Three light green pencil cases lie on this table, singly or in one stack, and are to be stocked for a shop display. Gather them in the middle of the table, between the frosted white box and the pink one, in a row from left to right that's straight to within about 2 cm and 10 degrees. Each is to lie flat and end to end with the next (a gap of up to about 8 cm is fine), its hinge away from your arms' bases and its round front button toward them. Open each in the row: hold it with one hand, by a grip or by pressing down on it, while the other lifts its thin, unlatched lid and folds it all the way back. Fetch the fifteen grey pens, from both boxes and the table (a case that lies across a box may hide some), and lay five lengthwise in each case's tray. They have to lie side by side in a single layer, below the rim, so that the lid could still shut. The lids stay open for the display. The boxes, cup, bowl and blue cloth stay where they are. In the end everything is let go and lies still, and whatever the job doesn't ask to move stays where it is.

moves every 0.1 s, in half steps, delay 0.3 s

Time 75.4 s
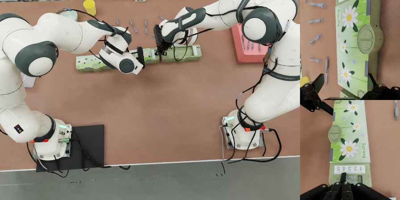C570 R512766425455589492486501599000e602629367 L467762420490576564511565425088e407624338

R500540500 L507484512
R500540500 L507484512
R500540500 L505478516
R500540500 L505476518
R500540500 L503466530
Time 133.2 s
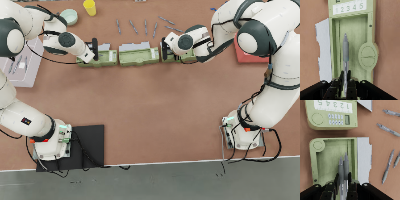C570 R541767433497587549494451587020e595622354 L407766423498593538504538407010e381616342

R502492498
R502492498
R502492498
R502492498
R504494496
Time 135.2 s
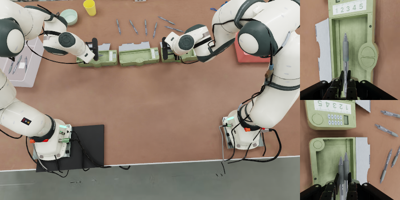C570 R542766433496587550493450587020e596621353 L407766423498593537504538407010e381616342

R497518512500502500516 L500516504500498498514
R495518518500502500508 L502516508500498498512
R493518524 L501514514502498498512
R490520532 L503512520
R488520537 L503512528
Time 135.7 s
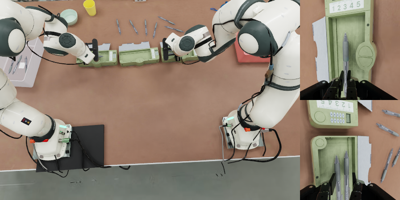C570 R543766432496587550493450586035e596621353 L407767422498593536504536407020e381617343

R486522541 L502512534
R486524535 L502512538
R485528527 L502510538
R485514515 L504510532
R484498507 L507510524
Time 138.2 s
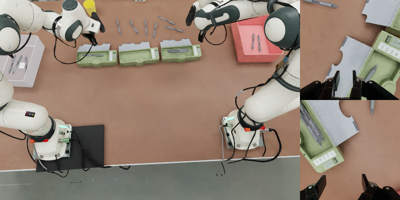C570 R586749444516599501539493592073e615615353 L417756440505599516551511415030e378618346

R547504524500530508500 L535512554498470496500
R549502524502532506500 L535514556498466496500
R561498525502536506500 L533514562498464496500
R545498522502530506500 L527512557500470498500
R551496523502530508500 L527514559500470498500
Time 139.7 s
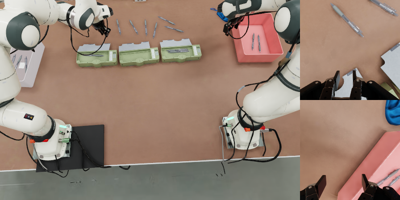C570 R630747452515599496580490559073e624614355 L430759458508599515588500452030e385629358

R550504533506528506500 L525514557500470500500
R556506533508530506500 L527514559500470500500
R560510535508532506500 L529516561500468498500
R570512535508536504500 L531516566500464498500
R556514537506528504500 L525516557502470500500
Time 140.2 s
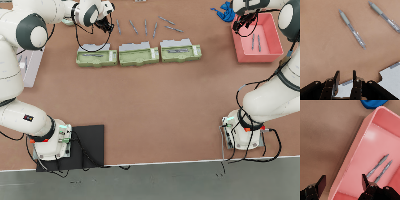C570 R644745452515599496589488544073e628614355 L435760464508599514595497468030e389634362

R560518539506530504500 L525516559502470500500
R564520541506530504500 L527518559502466500500
R574524544506534504500 L529518563500464498500
R562524543506528504500 L525516557502470500500
R564534543506530504500 L523518553502474500500
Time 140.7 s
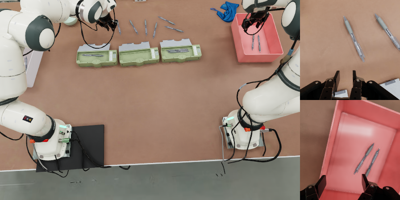C570 R659744453514599496596487526073e631614355 L439762471509599514599493486030e392640365

R566542543506532504500 L520518549502476502500
R576550546508536504500 L518518547502476502500
R562546545506528502500 L514514543504482502500
R552566545506528502500 L516514543504482502500
R538586544506530502500 L516516541502480502500
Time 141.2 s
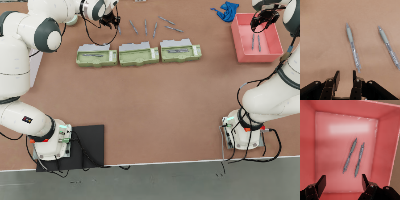C570 R673745453513599496599487507073e634617359 L442763476509599513600491501030e395645368

R532600544508534502500 L516516543502478502500
R526592541506528502500 L514516541504482502500
R520588539506520502500 L514520539504484502500
R510578539506514502500 L512522537504486504500
R504570538506512502500 L510522535504486504500
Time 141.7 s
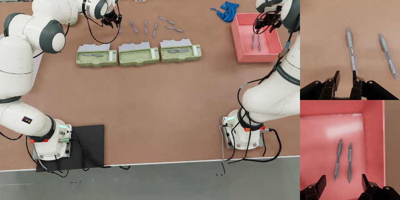C570 R682755454513599496599487490073e636621365 L445765479509599514599489510030e396650370

R500564536506510502500 L510520533504488504500
R500558536504510502500 L511518531504490504500
R498554536504508502500 L509516528504490504500
R498550536504508502500 L507514528504492504500
R498548536506506502500 L507514528504492504500
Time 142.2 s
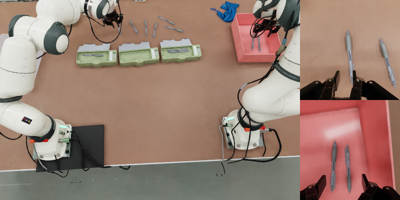C570 R684763455513599496598486485073e637626371 L446767481509599514598489515030e398653371

R496548534506506502500 L507514526504492504500
R496548532506506502500 L507514526504492504500
R494544532504506504500 L507512524504492504500
R494538532504506504500 L505510524504492504500
R494532532504504504500 L505508522504494506500
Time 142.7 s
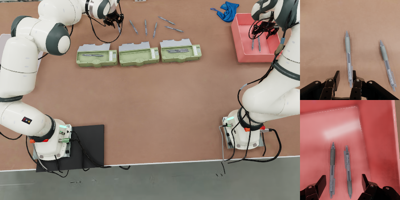C570 R684768455514599496597486482073e637628373 L447768482510599513598488517030e398655372

R494530532504504504500 L503508522504494506500
R494528532504504504500 L503508520504494506500
R494528532504504504500 L503508520506496504500
R497528528 L503506516
R501524520 L502502510
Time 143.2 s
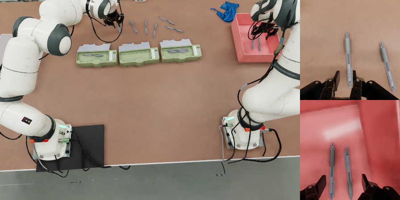C570 R684769456513599496597486481073e637629374 L447769483509599513598489518030e399657372

R504516510 L498498508
R504506502 L496496504
R502496498 L496496502
R498490496 L496496500
R496490496
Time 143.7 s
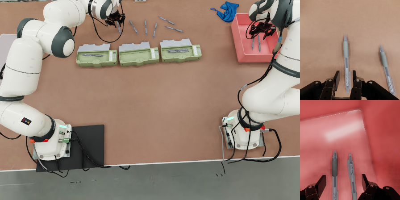C570 R684774459512599497597488479073e638633377 L448770485507599515598490520030e400660373

R496490494
R496492494
R496492494 L496498498
R496492494 L496498496
R496492494 L496500496
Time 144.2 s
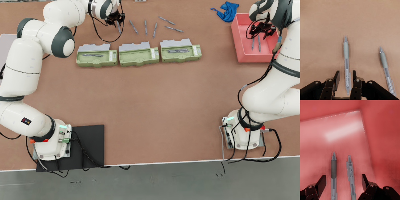C570 R684774460512599497597488480073e638633378 L448770486507598516598490520030e400660373

R496494492 L498500494
R494498490 L498500494
R494500490 L500500494
R496500492 L500498494
R496500494 L500498494
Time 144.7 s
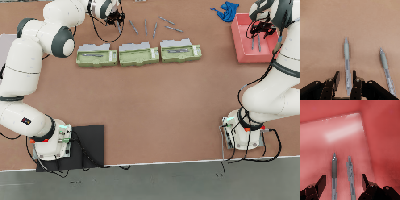C570 R684773460512599498597488480073e638633377 L447770486507598516598490520030e400660373

R498500498 L500498496
hold
hold
hold
hold
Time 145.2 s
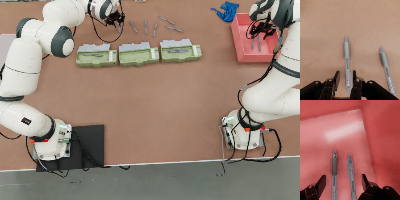C570 R683773459512599497597488480073e638632377 L447770485507598516598490519030e400659373

hold
L504504504500498500500
L506510508500496500500
L507514510498494500500
L507514512
L507514512
L507512512
L507510512
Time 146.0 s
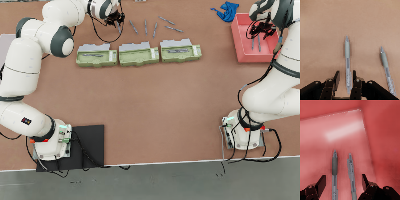C570 R683773459512599497597488480073e638632377 L447770485507599516597490521030e400659373

L509510512
L509506514
L509498516
L509490516
L507486512
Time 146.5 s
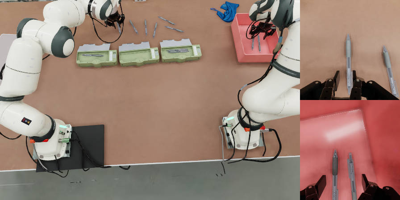C570 R683773459512599497597488480073e638632377 L447772484506599514597491522030e400660373

L504486508
L502492502
hold
L498502496
L498502496
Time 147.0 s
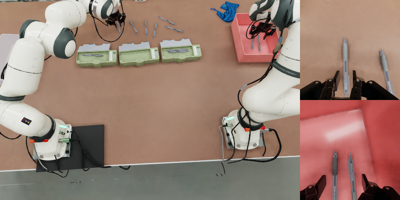C570 R683773459512599497597488480073e638632377 L448771487507599515597490522030e401663374

L498502496
L498502496
L498502496
L498500496
L498500496
L498500496
L498500496
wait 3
L500496498
L500496500
R502506498 L502504498
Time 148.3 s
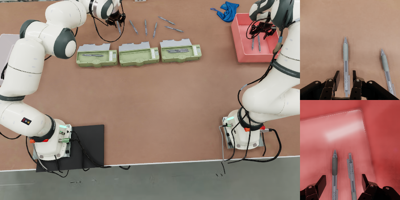C570 R683773459512599497597488480073e638632377 L448772487506599515597491522030e401663374

R502512494 L504512496502498498500
R502518496 L506518496
R502524496 L506522500
R502528496 L504520502
R502530498 L504518506
R502530500 L504518508
R504528502 L504518508
R504526506 L506520508
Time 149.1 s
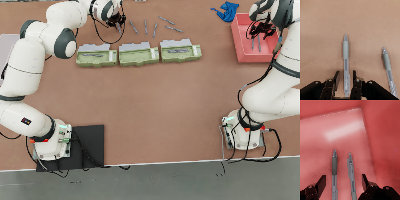C570 R683774458512599496597488480073e638633377 L448774485506599515597490523030e401663374

R504524508 L506520510
R504520510504502498460 L506520510502500498484
R502516510504502498460 L506518510502500498484
R502514510504502498460 L505516512502500498485
R502514510504502498470 L505514512
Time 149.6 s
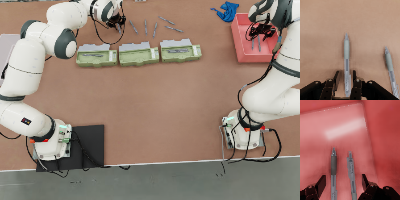C570 R683775457512599495597488480072e638633378 L448776485506599515597491523029e401664374

R502514510504502500486 L505514512
R496518508504502500495 L505514512
R496520506 L505514512502500498486
R494520504 L505516512502500498486
R494518502 L507490510502502498487
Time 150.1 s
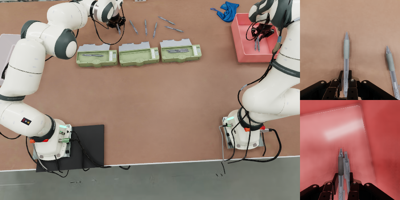C570 R684775458512599496597487480026e638633378 L448776485506599514597491523014e401664374

R500500500500500500500 L500500500500500500500
hold
R500498500
R500496498 L500500500500500500514
R500494498
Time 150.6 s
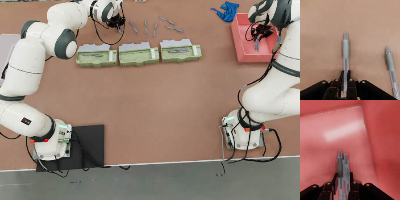C570 R684776459512599497597487480026e638634378 L448776485506599515597490523010e401664374

R500492496
R500490496 L500500500500500500490
R500488496 L500500498500500500486
R500488494 L500500498500500500487
R500488494
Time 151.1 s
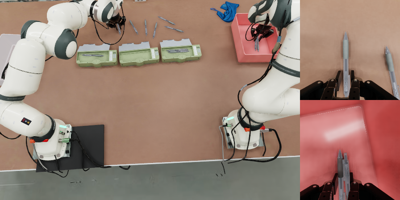C570 R684776459512599497597487480026e638634378 L448776485507599515597490523023e401664374

R500488494
R500488494
R500488494
R500488494
R500488494
R500488494
R498490498 L502510506500500500490
R494492502 L506520510502502500490
R494494502 L506494508502502500490
R494498502 L506468506
R496500500500502502474 L510448498504518502490
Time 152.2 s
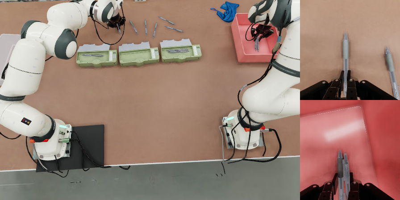C570 R684776459512599497597487480026e638634378 L448776485506599515597490523010e401664374

R498502500500502502474 L510426491504534504490
R500478498500500502475 L513418475504548508490
R502456498500500500480 L512420457504556510490
R502426498500490502480 L509436444501554512490
R500396498498482502480 L507452440501548512490
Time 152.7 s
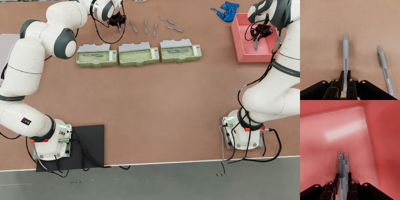C570 R683776459512599497597488480020e638634378 L450772486508598516598490516010e401661373

R500372492496472502490 L505462442502544510490
R503390486494476502490 L502474458502534508490
R503390480494474500490 L502480462504534508490
R501392476492470498490 L504482462504534508490
R501386474492466498490 L508482458504538508490
